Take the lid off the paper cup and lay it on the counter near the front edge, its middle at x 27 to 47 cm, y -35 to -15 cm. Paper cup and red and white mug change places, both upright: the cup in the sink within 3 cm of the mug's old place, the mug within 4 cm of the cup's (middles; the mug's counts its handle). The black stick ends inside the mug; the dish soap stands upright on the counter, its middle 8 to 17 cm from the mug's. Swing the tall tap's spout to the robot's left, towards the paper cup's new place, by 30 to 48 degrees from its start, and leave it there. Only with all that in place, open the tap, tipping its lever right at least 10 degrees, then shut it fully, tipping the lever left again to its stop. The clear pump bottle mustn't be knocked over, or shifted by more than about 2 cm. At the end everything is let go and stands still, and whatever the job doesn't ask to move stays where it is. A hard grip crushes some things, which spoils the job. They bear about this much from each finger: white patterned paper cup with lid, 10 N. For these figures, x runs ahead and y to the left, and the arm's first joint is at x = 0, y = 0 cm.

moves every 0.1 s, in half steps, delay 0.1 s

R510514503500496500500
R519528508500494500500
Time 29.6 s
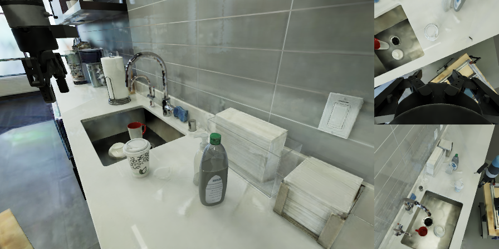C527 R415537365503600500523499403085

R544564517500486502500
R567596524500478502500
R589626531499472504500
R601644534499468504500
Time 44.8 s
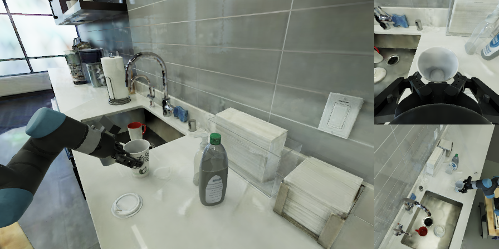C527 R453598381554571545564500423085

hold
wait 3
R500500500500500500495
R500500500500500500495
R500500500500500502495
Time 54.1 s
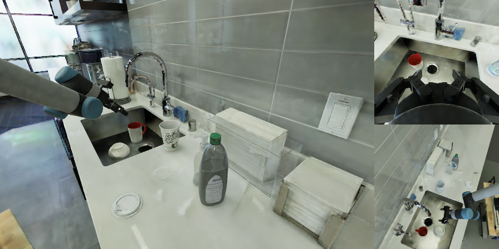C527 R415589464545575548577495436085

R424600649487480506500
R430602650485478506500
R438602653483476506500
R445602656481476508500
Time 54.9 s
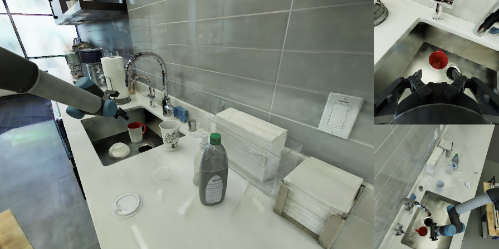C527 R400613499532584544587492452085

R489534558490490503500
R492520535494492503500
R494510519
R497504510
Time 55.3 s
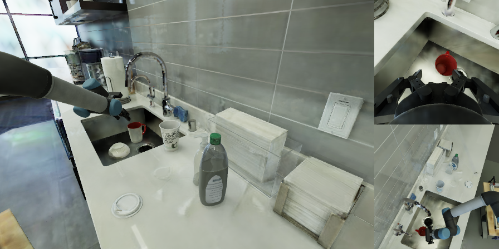C527 R399618506529586542589491456085

R497500506
R499500504
hold
hold
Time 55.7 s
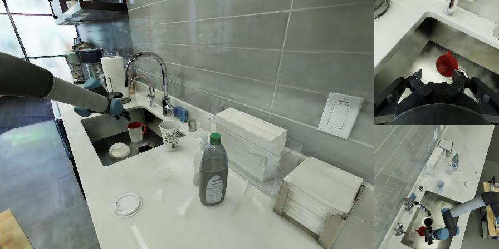C527 R399619508528587542590491457085

hold
hold
hold
R503512506500502500460
R505524511500502500460
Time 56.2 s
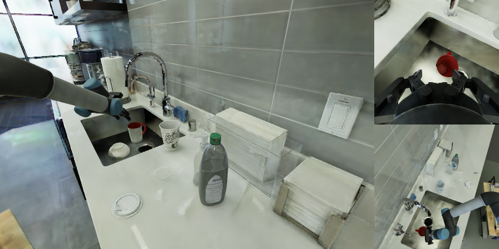C527 R398619508528587542590492458085

R511544521500502500460
R518562530
R520570534500500498464
R525574535502500498479
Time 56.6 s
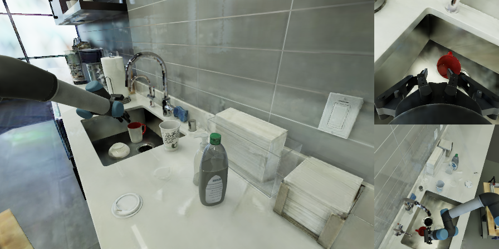C527 R399623510528587541590492457050

R524566531502500498489
R524556527502500500490
R518538518
R514522512
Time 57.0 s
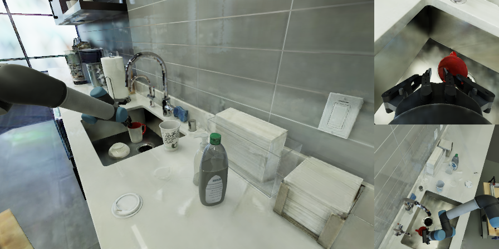C527 R401631514528586542590491458034

R511512507
R508504503
R508502501
R506500499
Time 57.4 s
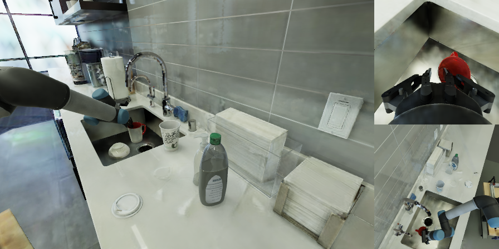C527 R402634515528586542590492458034

R506500499
R504498500
hold
hold
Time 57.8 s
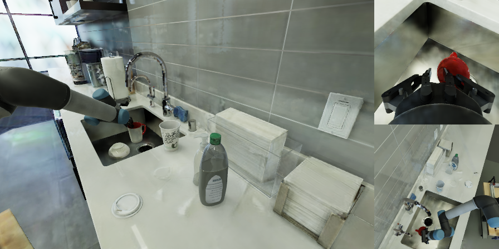C527 R403633515528586542590492457034

hold
hold
R498500500498500500466
R498500500498500500466
R498500500498500500466
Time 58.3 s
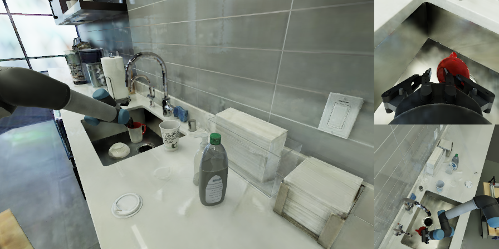C527 R403634515528586542590492457034

hold
R500500500500500500481
R500500500500500500491
R500500500502500500491
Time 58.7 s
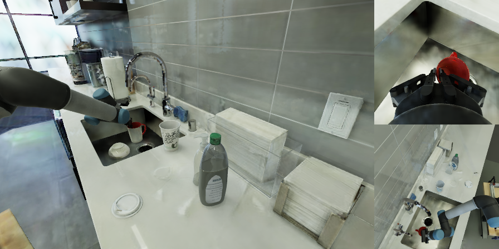C527 R403634515528587541590491457009

R500500500502500500491
hold
hold
hold
hold
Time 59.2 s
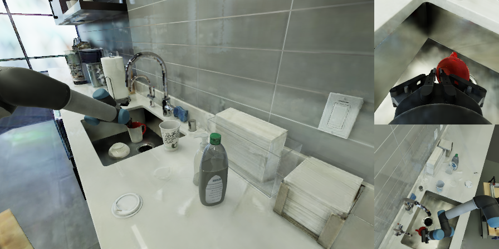C527 R403633515528586542590492457009

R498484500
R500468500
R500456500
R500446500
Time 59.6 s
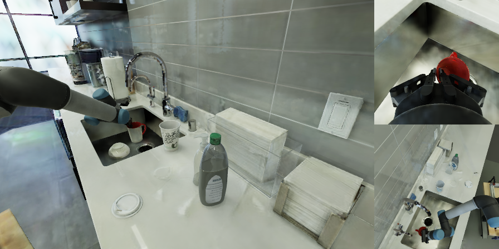C527 R403633515528586542590492457009

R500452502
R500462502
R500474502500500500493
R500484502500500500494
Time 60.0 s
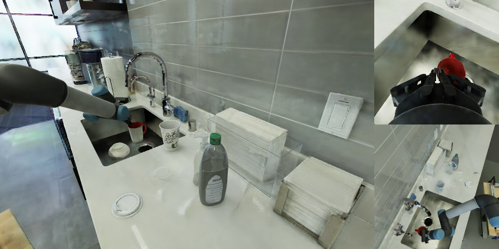C527 R403628515528586542590492457006

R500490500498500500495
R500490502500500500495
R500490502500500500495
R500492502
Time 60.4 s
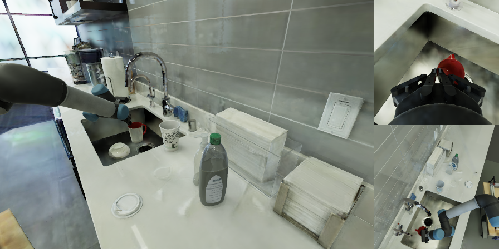C527 R403628515528587542590492457006

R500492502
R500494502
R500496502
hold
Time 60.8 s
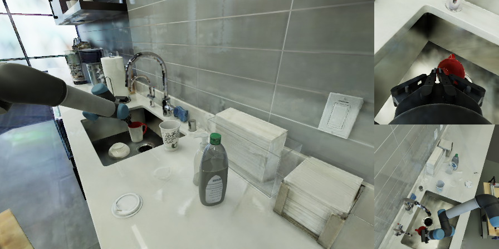C527 R403627515528587542590492457006

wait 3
R502492486502504498495
R505484473505506495495
R512464436513514492495
R518448403519522488495
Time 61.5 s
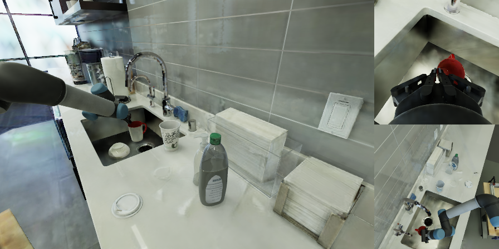C527 R403625514529586543589491456006

R527432374523528487495
R534422353522532485495
R539416342520534485495
R544412335518534486495
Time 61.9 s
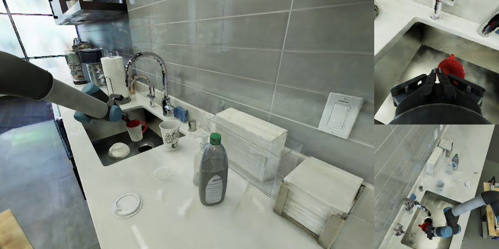C527 R405617501538580547584491447006

R548412333515536488495
R551412330513536490495
R553414330509536493495
R557416330505534493495
